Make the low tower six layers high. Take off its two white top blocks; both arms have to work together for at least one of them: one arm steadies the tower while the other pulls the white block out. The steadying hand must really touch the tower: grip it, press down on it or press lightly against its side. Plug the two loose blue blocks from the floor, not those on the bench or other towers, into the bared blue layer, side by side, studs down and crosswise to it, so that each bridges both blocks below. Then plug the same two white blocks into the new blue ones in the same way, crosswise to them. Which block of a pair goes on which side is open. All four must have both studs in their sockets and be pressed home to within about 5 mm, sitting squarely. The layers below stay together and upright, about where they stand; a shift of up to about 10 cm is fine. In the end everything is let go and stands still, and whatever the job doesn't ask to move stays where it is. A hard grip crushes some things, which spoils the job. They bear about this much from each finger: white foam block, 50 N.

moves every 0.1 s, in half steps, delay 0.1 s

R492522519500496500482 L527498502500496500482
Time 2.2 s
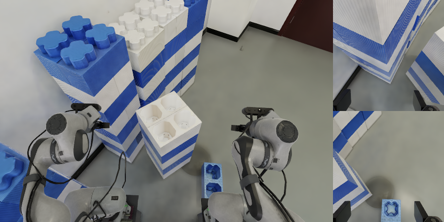C557 R591706356503587549600501492088e565660206 L406706363501588548600501495088e419662212

R485544535499492502482 L556498502498492499482
R474576567496486505485 L599498504496490499485
R465600590495482509500 L632498504494490500495
R456620614491476518500 L660498509486492498500
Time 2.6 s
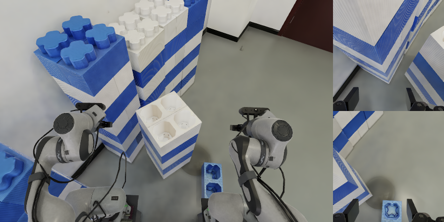C557 R589711360502587549600501495070e567656211 L413706364499588548600502498070e420661212

R452632628484474525500 L675498516480492498500
R454642636479470529500 L683494529471492498500
R458644642474468532500 L687490545464490496500
R465646646471466533500 L691490554458486494500
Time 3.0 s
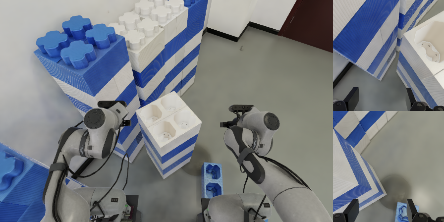C557 R579731374483589542599515507070e578642233 L437706365497590544600502502070e421657218

R471648650468462532500 L693492561454480493500
R478650646467460528500 L695494561452472492500
R493608617477468516500 L641496552462478493500
R493608615477466514500 L642496550463472491500
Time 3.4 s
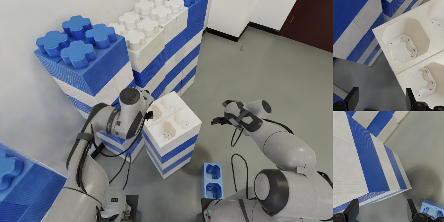C557 R572752390458588523590538519070e581635272 L463705370495596529599502510070e425643237

R494576586485474510500 L594494536473478492500
R486594592478468517500 L616492530471468492500
R481618599472460523500 L642494527469460491500
R474644611467454528500 L662504525470452489500
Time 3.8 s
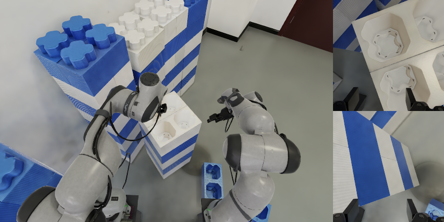C557 R569765400449586506583548527070e568643303 L479705375496599516597500523070e429636256

R474666617463452527500 L670514525470448489500
R479640594472462519500 L618512524477462493500
R469632591476462518500 L593524525481468494500
R459612590478462517500 L576534524485470495500
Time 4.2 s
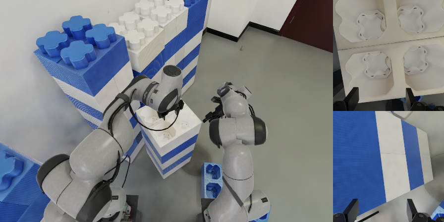C557 R564786410440578480571563532070e565666332 L500708376499600506590498544070e431634274

R466572573485470514500 L553526518490478499500
R459566553487476509500 L540534514494486500500
R451560533488480505500 L528540512496492501500
R443538510491486503500 L521528513
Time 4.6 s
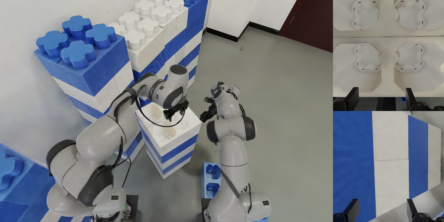C557 R557800418438571466561570537070e568688344 L507714377500600500585500553070e431635285

R442520493494490500500 L517518511
R465504492496494499500 L516506511
R485492495 L514500510
R500490500 L512498510
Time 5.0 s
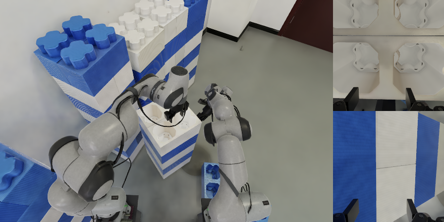C557 R548805418439569461557573539070e566695346 L508717378500600498584501554070e431635288

R506490502 L512498508
R508490500 L512498508
R508490500 L511498505
R506490502 L507498504
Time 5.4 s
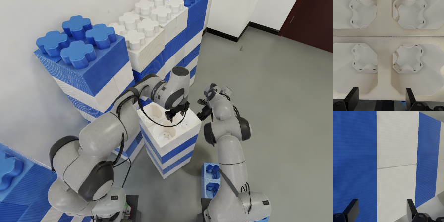C557 R548805417439569461557572539070e566694346 L509717378499600500584501555070e431635288

R503490503 L503500503
R501492502
R498496501
hold
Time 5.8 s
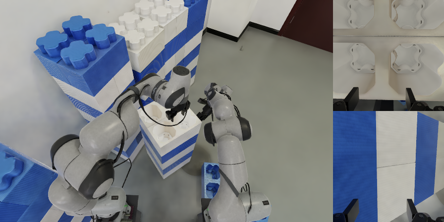C557 R549803418440570461558572538070e566694346 L509717379500600499584500555070e431636289

hold
hold
hold
hold
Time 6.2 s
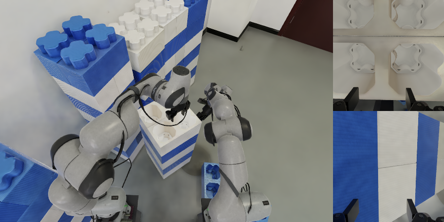C557 R548803418440569461558572538070e566693346 L510717379500600499584500555070e431636289

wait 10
R484500491 L489536495
R466498480 L481574492
R450496471 L478600491
R442490464 L474612495
R449486468 L480600498
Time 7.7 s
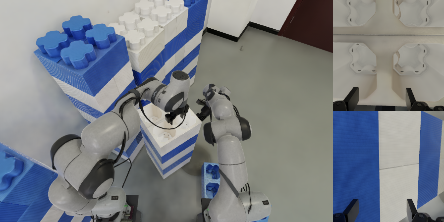C557 R545805416440569460558572538070e565692345 L508725377499600498584502555070e431636289

R458482473 L485586502
R471482479 L492574506
R478484481 L498568508
R482486484 L502568509
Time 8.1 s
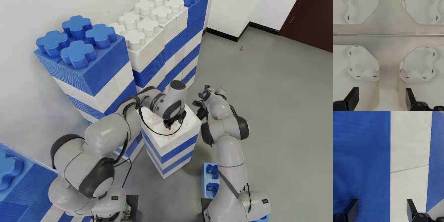C557 R539804412441570460558572538070e561688344 L506737377499600499584502555070e431636290

R481488486 L504570507
R484488489 L504572507
R486488492 L505572506
R486490492 L505554506
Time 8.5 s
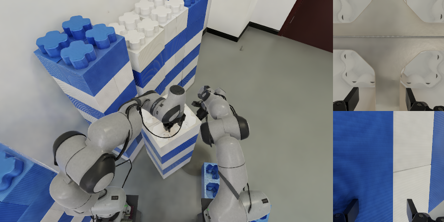C557 R538804411441570460559571538070e560686343 L505745377498600499584502554070e431636293

R488490492 L505536506
R488490492 L504522507
R487490494 L504514507
R487490494 L503510505
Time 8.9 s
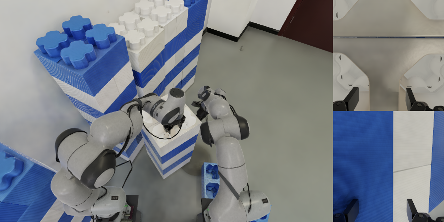C557 R537803411441570460559571538070e560686343 L506750377499600499584501554070e431637296

R488492497 L501508502
R492492500 L500506500
R494494500
R498496501
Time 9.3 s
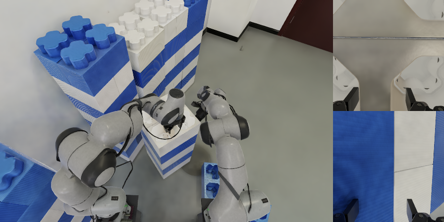C557 R536803410440570461559572538070e559684342 L506751378500600499584501555070e431637297

hold
hold
hold
hold
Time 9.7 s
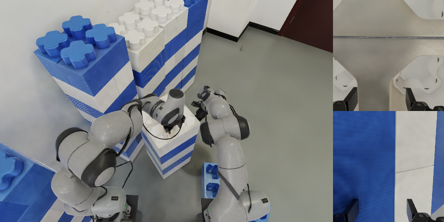C557 R536802410440570461558572538070e559684342 L506751378500600499584501555070e431637297

L496498499500500500460
R500500500 L493498496500500500460
R499500498 L493498496500500500460
L493498496500500500460
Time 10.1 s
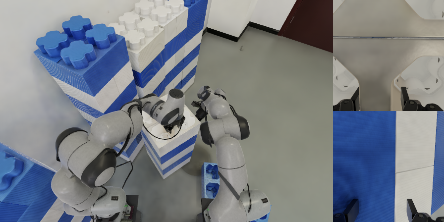C557 R536802410440570461558572538070e559684342 L506751377500600499584501555051e431637297

R497500497 L495498496502500499460
R497500497 L495496496502502499464
R495500496 L495476496500502500471
R495500496 L493456494500502500472
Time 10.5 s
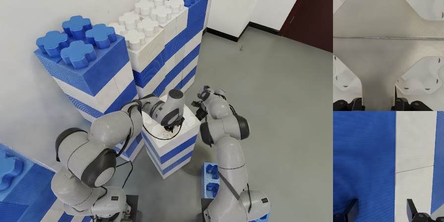C557 R536802410440570461558572538070e559684342 L506751378500600500584500555029e431637296

R495500496 L493440494498502499472
R495502494 L493426494
R495502494 L495408494
R497502495 L497398495
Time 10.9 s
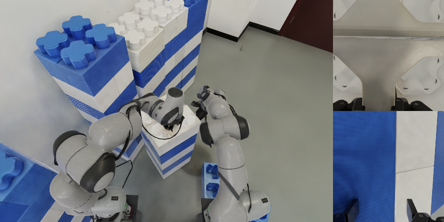C557 R535802410440570461558572538070e559684342 L505746378501600501583499555028e431636292

R497502495 L488386476498506501490
R499502498 L478378456498510501490
L447388418496522501490
L419402385498532501490
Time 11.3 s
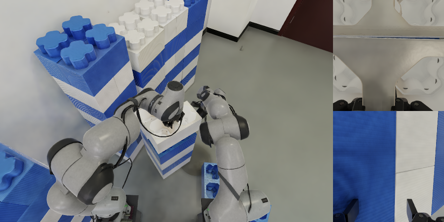C557 R535802410440570461558572538070e559684342 L504733375501600501585499553028e431635283

L390426365499542502490
L367446357501548502490
L348464364502556501490
L339474375501562498490
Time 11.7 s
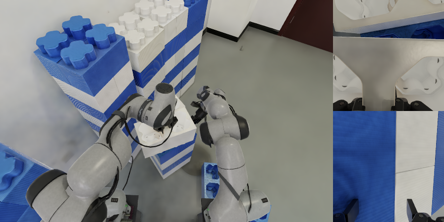C557 R535802410440569461558572538070e559684342 L490722359499600499594501535028e428636259

R523500515 L331482394501568498490
R545500530 L329486408499570498490
R569470549501500498500 L329490423499572498490
R585442567501500496500 L329492435500574500490
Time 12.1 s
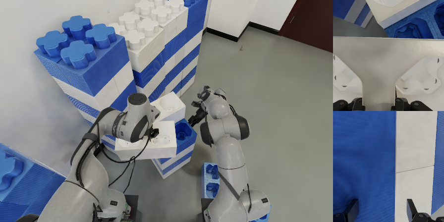C557 R536802411439569461558572538070e560684342 L465720346500600500600500503028e419643236

R582398574503498488500 L345492446500570500490
R574366576506498481500 L360492452500564500490
R554340566509498476500 L385492460499556502490
R535324558511500470500 L400492464499550502490
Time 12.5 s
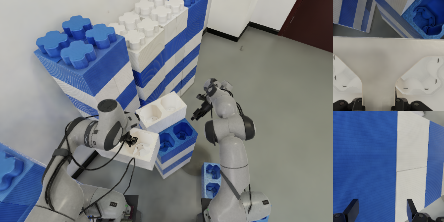C557 R545788419440571464559570540070e565682341 L441719340501600501596499471028e410651224

R520318545514500467500 L438492471497534503490
R514318537515502465500 L466492480497522503490
R500322527515502463500 L488490484497512503490
R492326521516502461500 L495490488496508505490
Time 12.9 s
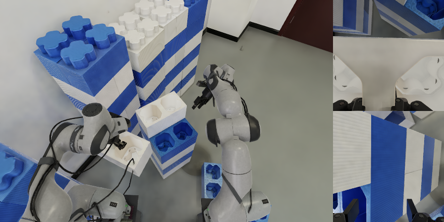C557 R544761426449581470566559546070e563670335 L432720337502600502590499457028e407656219

R471336508519502458500 L495490490494506505490
R452346499519504456500 L495490490494506505490
R427364487521506456500 L494490492495504503490
R411380478525506457500 L497488497
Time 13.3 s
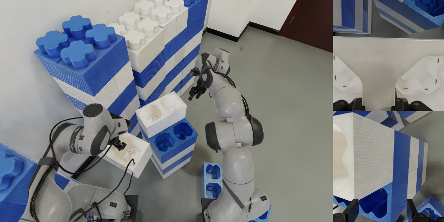C557 R536736427464590476574543551070e558659325 L431720336501600501589500455028e406656218

R399398468524506459500 L498488499
R394408463524508461500 L499492502
R390418462523508463500 L499496502
R388424463524508467500
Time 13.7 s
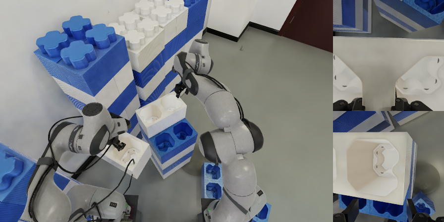C557 R515719420482597486580523555070e550650313 L431718336500600500589500454028e406656218

R391438466523508471500
R394448471520508475500
R414476481518508480500
R429500494515508484500
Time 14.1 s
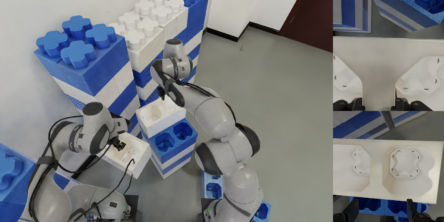C557 R494711410494600493582509557070e545647305 L431718336500600500589500454028e406656219

R462524510512508487500
R487544521511508491500
R507536531510508493500
R516522532508508494500
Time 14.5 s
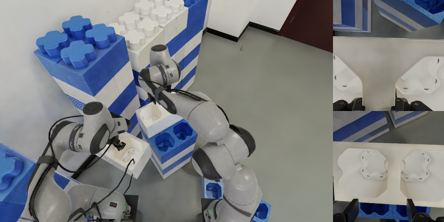C557 R485714406498600496582504557070e542647303 L431718336500600499589499454028e406656219

R518504530508508494500
R516494532509508497500
R514492531509508497500
R514492531509506497500
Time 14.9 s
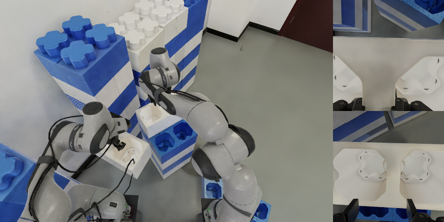C557 R485717407498600496583503556070e542647303 L431718336500600499589499454028e406656219

R514492525507506496500
R511494518505504497500
R505494512
R502496507
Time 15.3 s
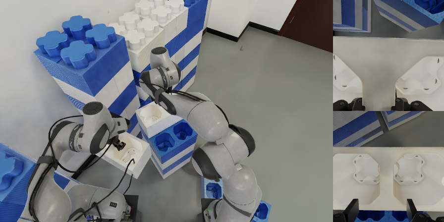C557 R487717409500600500584500554070e542647303 L431718336500600499589499454028e406656219

R499496504
hold
hold
hold
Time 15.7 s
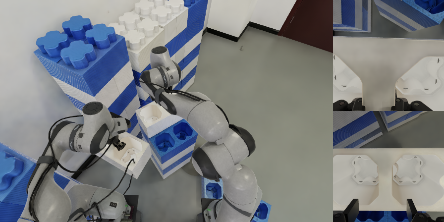C557 R487716410500600500584500554070e542647303 L431718336500600499589499454028e406656219

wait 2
R498542501
R496580505
R494606505
R496618501
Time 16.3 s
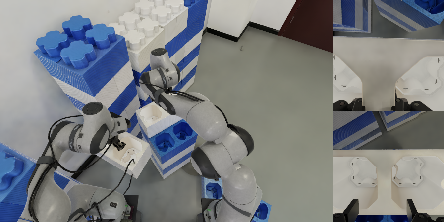C557 R487721411501600501584499554070e541648304 L431718336500600500589499454028e406656219

R495604494
R495584490
R495568488
R496558486
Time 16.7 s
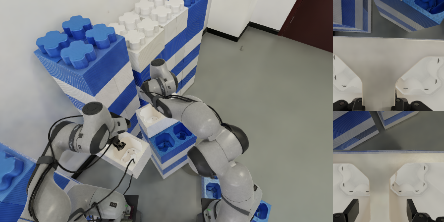C557 R487737413503600501584497554070e539650306 L431718336500600500589499454028e406656219

R496556486
R496558486498500506500
R495560488498500506500
R495562488498500506500
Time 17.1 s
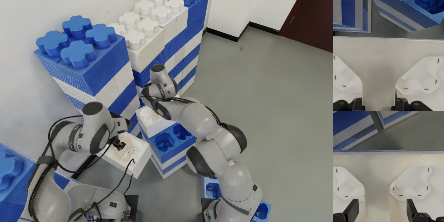C557 R487745413503600501584497554070e538651307 L431718336500600500589499454028e406656219

R493546488498500508500
R493528488498500508500
R493512488498500508500
R491502487498500508500
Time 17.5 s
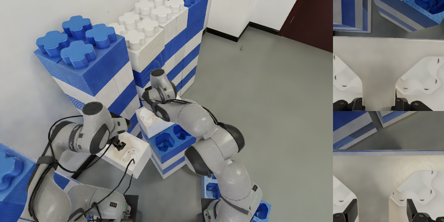C557 R487751413504600501584496554070e537652308 L431718336500600500589499454028e406656219

R491500487498500508500
R491500487498500508500
R495500488498500508500
R499500489498500506500
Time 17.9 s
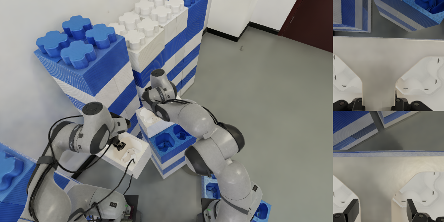C557 R486751412502600501585498553070e537652308 L431718336500600499589499454028e406656219

R501498490
R502496492
R502496494
hold
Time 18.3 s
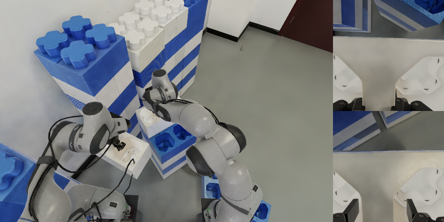C557 R486751411500600500585500553070e538652307 L431718336500600499589499454028e406656219

hold
hold
hold
hold
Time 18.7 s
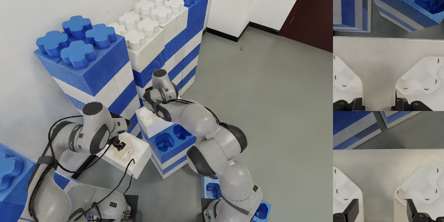C557 R486751411500600500585500553070e538651307 L431718336500600499589499454028e406656219

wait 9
R499502502500500500460
R499502502500500500460
R499502502500500500460
R499502502500500500460
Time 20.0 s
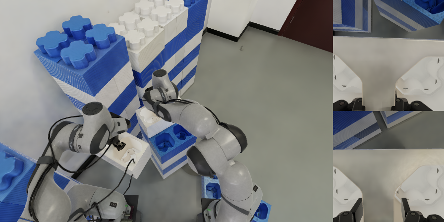C557 R486751411500600500585500553051e538651307 L431718336500600499589499454028e406656219

R499502502500500500460
R499500502500500500465
R499480502500500500472
R499460502500500500472
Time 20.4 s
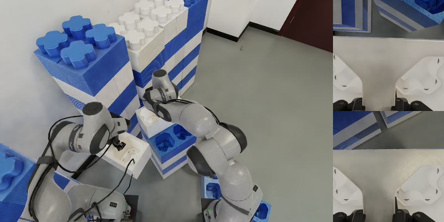C557 R486751411500600500585500553028e538651307 L431718336500600500589499454028e406656219

R499440502500500500472
R501424498
R503402497
R505388497
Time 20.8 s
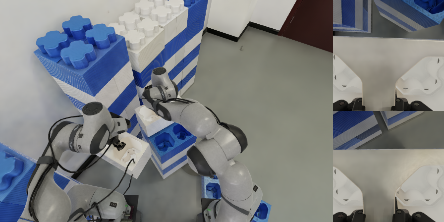C557 R485747411499600500584500554028e539651307 L431718336500600500589499454028e406656219

R536374506
R564368515499504496490
R616390532499508496490
R657414546500512494490
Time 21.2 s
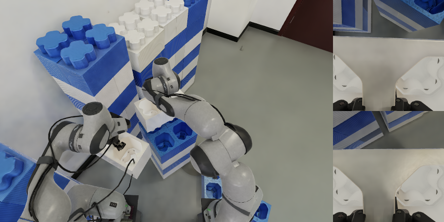C557 R488732413497600500585502553028e542649306 L431718336500600500589499454028e406656219

R684446554498516493490
R692468555498518493490
R690482550498520493490
R683488543497522495490
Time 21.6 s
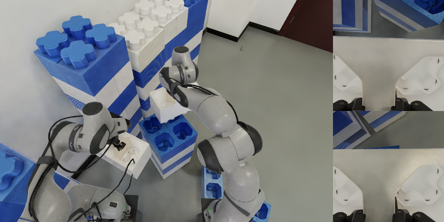C557 R514725423498600501589501545028e549647308 L431718336500600500589499454028e406656219

R679496538497522495490
R677502535497524497490
R673516534497524497490
R671528534496524499490
